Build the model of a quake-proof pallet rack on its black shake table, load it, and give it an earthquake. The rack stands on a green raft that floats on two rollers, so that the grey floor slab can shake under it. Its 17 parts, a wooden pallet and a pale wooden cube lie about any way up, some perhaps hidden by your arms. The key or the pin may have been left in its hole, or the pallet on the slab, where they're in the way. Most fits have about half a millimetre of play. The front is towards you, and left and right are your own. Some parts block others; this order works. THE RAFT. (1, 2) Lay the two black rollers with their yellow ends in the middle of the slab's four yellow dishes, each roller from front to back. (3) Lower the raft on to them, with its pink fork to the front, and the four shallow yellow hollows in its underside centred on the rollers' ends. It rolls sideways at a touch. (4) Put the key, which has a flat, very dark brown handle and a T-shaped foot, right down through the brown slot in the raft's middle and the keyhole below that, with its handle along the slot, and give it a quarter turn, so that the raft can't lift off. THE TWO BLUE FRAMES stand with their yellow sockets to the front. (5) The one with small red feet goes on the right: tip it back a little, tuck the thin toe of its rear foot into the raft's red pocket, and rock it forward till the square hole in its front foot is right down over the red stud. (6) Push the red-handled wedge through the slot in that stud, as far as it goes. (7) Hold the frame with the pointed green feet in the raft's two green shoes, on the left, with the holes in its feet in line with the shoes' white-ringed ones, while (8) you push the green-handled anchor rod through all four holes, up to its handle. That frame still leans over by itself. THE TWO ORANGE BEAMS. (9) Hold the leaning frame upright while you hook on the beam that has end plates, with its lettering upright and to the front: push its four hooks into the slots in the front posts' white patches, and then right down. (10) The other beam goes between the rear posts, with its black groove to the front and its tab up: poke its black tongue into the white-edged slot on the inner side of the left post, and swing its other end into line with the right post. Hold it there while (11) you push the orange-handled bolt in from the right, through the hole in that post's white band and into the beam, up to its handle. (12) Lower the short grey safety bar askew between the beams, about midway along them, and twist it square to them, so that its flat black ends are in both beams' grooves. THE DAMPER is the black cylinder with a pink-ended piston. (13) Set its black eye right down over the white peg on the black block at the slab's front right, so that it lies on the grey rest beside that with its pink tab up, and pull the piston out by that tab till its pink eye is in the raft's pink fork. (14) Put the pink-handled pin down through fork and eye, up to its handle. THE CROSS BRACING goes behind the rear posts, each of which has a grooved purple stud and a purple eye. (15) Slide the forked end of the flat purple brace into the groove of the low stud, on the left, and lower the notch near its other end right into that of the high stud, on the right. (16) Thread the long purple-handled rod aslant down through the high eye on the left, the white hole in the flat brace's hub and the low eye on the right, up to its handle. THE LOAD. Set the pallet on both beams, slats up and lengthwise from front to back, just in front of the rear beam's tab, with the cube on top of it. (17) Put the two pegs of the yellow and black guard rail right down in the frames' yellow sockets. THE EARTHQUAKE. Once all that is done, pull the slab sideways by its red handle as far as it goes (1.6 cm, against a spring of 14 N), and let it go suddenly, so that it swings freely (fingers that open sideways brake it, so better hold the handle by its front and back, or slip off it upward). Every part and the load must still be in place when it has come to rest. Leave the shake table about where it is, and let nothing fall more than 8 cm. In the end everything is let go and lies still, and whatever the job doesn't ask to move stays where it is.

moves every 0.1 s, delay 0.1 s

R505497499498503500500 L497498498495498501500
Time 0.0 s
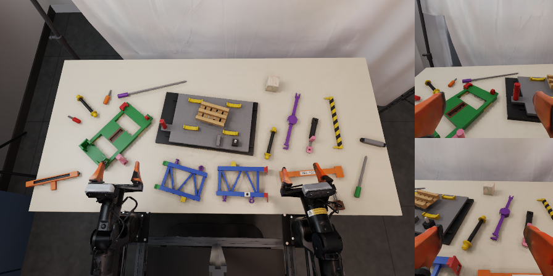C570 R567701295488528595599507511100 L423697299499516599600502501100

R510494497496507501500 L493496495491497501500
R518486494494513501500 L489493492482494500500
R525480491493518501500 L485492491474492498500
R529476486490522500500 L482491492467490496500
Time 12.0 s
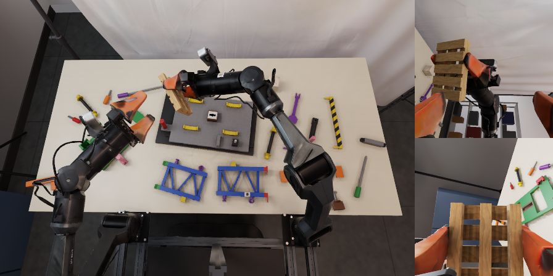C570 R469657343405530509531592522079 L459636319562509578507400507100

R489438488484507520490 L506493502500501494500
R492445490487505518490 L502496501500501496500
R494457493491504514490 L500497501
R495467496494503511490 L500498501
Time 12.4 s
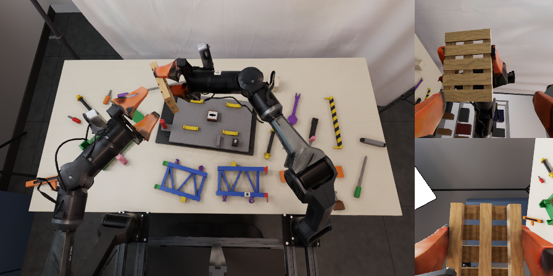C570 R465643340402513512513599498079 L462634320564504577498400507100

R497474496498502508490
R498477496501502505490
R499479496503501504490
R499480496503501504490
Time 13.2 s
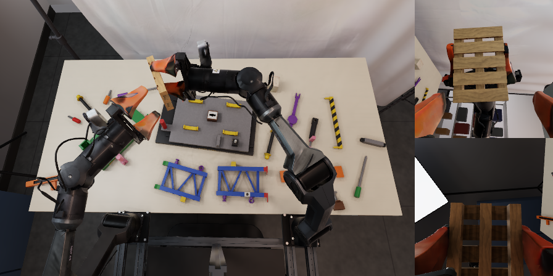C570 R463637340401506514505599491079 L462633320565503576497400507100

R501493498
R500497499
hold
hold
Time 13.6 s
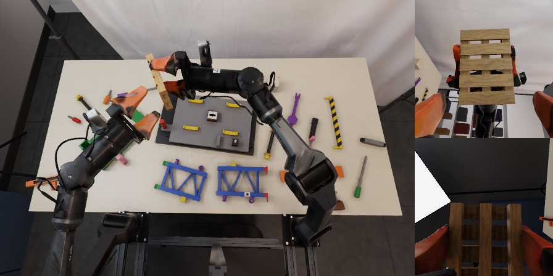C570 R463635339401505515504600492079 L462633320565503576497400507100

hold
L503501504
L506502509499500500500
L508503514
L509501517498499500500
L510498517
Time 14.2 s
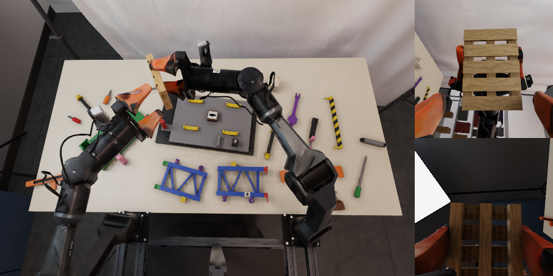C570 R463635339401505515503600492079 L464634322565505576497400509100

L511497517
L509498514
L507498512
L504497507
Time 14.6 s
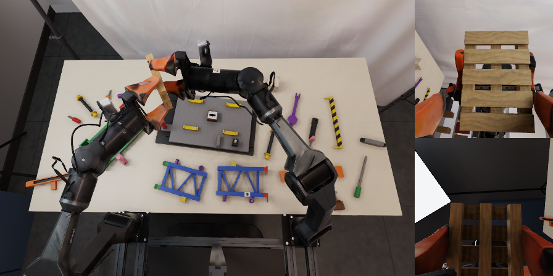C570 R463635339401505515503600492079 L468636328565507576497401512100

L502495503
L500495501
L500495501
L500496501501499500460
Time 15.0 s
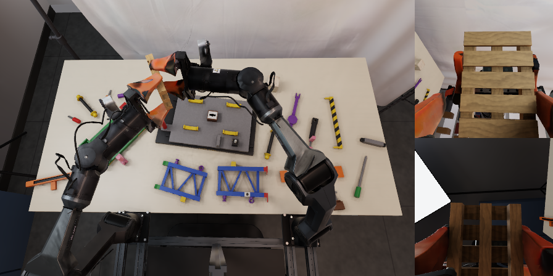C570 R463635339401505515503600492079 L469636329565507576497401511100

L500496501501499500460
L500499500501499500460
L500503500500500500460
L500503500500500500460
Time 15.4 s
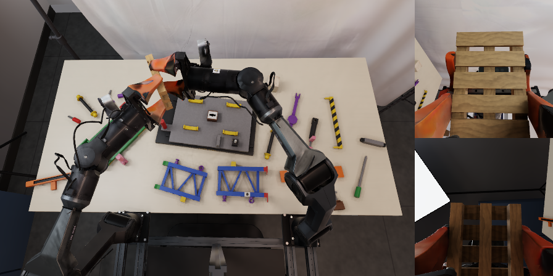C570 R463635339401505515504600493079 L469634330564505576497401510079

L500503500499500500460
L500502500
L500502500
L500502500
L500502500
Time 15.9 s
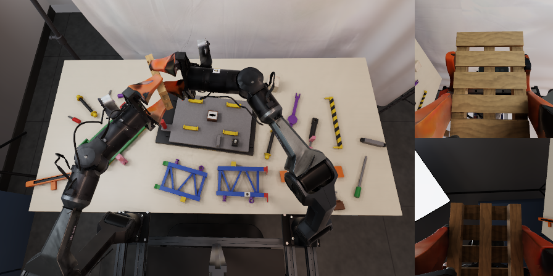C570 R463635339401505515504600493079 L469634330564505577497401509079

hold
hold
R500500500
R500501500
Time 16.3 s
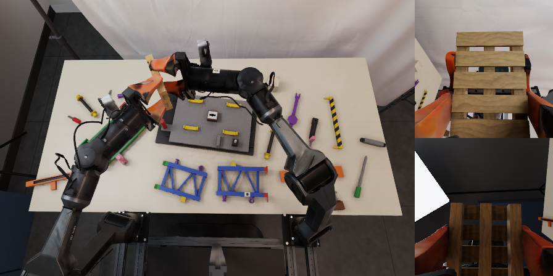C570 R463636339401505515504600493079 L469634330564505577496401510079

R501500500500500500514
R501500500500500500514
R500500500500500500511
L500497500
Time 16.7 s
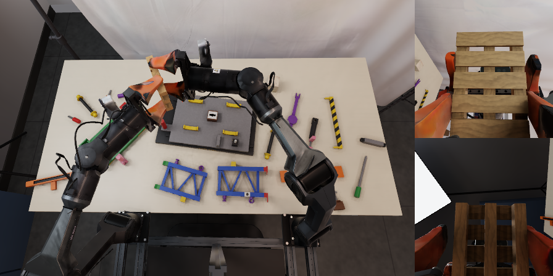C570 R463635339401504515503600491090 L469635330564506577496401511079

L500497499
L500497499
L500497500
L500497500
L500498500
L500498500
L500498500
L500498500
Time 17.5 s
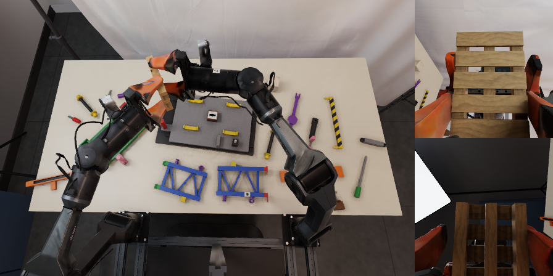C570 R463635339401504515503600492091 L469635330564506577497401511079

L500498500
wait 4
R508501499
R516501498500499499500
R526501497
R533502496
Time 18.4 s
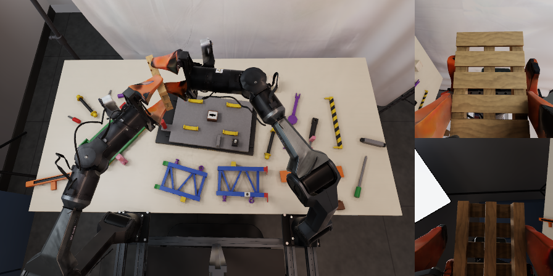C570 R466634339401505516504600494091 L469635330564506576497401510079

R537509492502501494500
R538517489506503489500
R542525487512507481500 L493511505499498504490
R546532487516510476500 L486522509498495508490
